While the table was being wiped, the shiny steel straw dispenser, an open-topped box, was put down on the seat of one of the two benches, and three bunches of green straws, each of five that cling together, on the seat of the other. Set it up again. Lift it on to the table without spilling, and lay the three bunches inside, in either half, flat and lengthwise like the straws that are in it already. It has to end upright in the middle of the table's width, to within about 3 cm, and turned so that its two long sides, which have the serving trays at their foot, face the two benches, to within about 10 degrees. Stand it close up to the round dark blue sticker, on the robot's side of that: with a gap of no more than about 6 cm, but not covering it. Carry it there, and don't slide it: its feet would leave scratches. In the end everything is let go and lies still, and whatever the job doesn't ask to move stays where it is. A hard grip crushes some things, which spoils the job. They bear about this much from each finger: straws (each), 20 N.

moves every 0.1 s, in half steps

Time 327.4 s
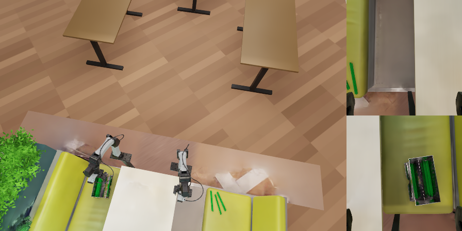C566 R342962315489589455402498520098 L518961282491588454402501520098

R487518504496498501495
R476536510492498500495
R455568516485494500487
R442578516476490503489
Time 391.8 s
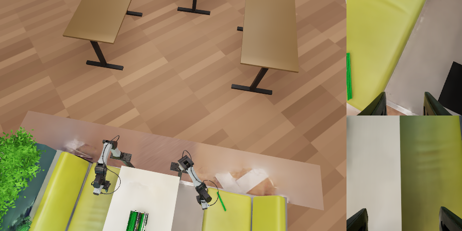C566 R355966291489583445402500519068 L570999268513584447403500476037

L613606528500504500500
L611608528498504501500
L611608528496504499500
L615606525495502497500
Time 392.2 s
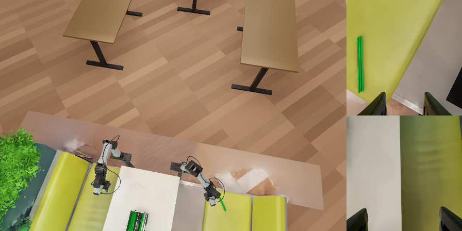C566 R355966291489583445402500519068 L589999277513587453405498469037

L620600522494502495500
L623598518494502494500
L622600523494502494500
L610598525494502495500
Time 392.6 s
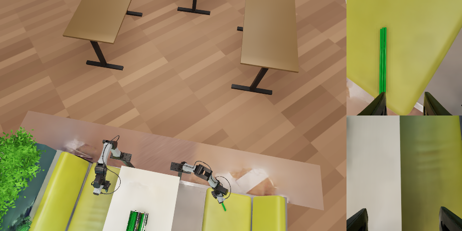C566 R355966291489583445402500519068 L611999284517587455407500464037

L596594525496502499500
L567574515496504499500
L546556507496504501500
L514534498494506502500
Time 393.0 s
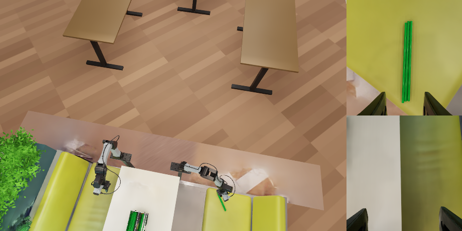C566 R355966291489583445402500519068 L624999288521587456408502461037

L498522492495508504500
L487518491495508506500
L485518492495508506500
L485518492495508506500
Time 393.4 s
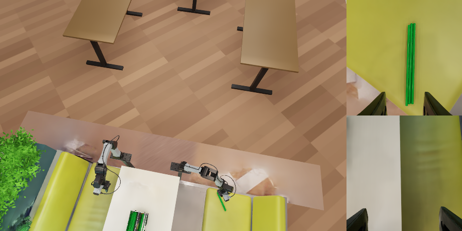C566 R355966291489583445402500519068 L625999288521587455408503461037

L484520495496506508500
L486518494495506506500
L491510497
L497502497
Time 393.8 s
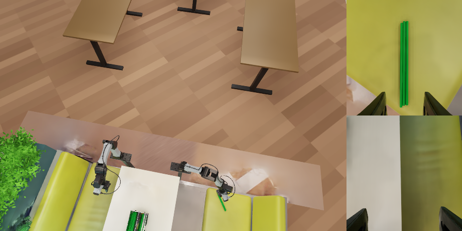C566 R355966291489583445402500519068 L623999287517587453407499464037

hold
hold
hold
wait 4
L503518495495498497500
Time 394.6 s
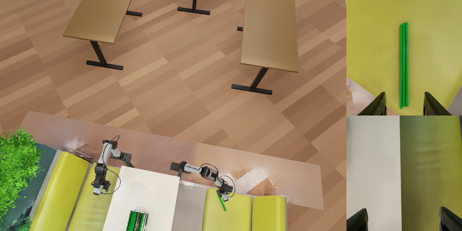C566 R355966291489583445402500519068 L624999287518586452407499464037

L505538490491500497500
L508572479481500493500
L508594472472500492500
L516602464465500488500
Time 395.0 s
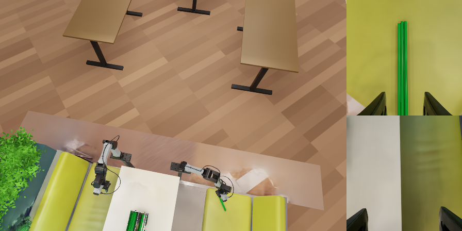C566 R355966291489583445402500519068 L623999285518582446406498465037

L526594456461498483500
L539576450460498479496
L541562450462500478500
L536544455471500482495
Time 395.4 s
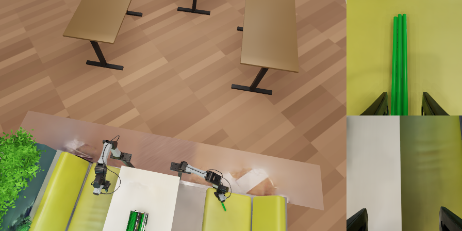C566 R355966291489583445402500519068 L625999280523572435406498465033

L529534464479500486500
L519522473487498491500
L514520479490500495500
L505512484493500498490
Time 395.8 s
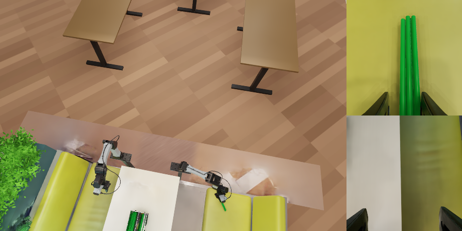C566 R355966291489583445402500519068 L629999278527567430407501465029

L500506487496500499490
L493502492498500501495
L493502492
L494502494
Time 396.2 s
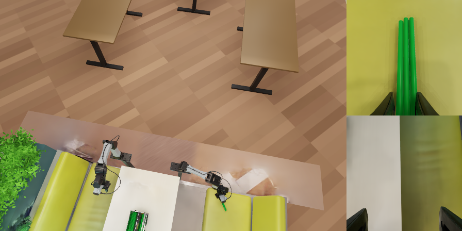C566 R355966291489583445402500519068 L629999277527566430407501465022

L494502494
L494502495499500503492
L495504497499500503492
L493504498501500502495
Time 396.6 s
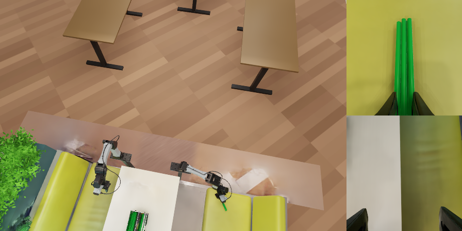C566 R355966291489583445402500519068 L629999277528565430407500464016

L496502499
L494504500
L496504501
L496504501
L497504503
L497504503
L497504503
L497502503
L497502503
L497502503
L497502503
L497502503
L496502501
L496502501
L497502503
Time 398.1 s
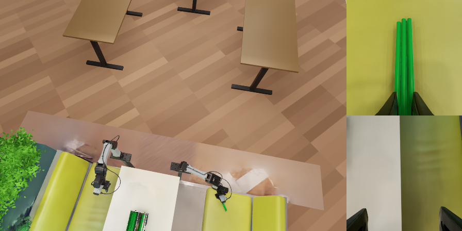C566 R355966291489583445402500519068 L629999277527565429407500464016

hold
hold
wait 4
L506492498500500500495
L513482494499500496509
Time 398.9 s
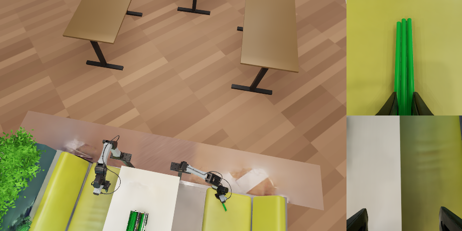C566 R355966291489583445402500519068 L629999277527565429407500464016

L519470492
L526458490496500493500
L517428493497500497500
L511398495499500496500
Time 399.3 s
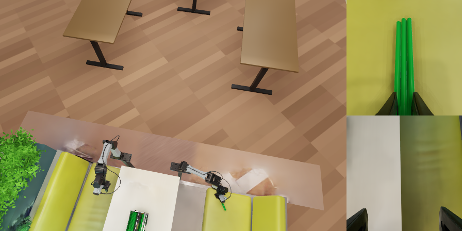C566 R355966291489583445402500519068 L626999278524568431407497464016

L494360487498502494500
L495328476494504487500
L478310463492508481500
L461312456492510481500
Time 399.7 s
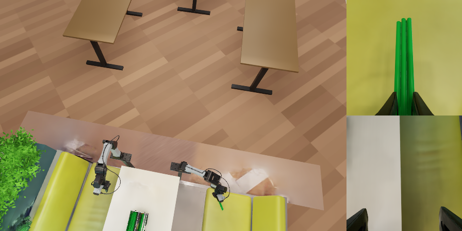C566 R355966291489583445402500519068 L616999278519570431406494467016

L446318454493512483500
L440326456493512483500
L439328458493510483500
L436328461493510485500
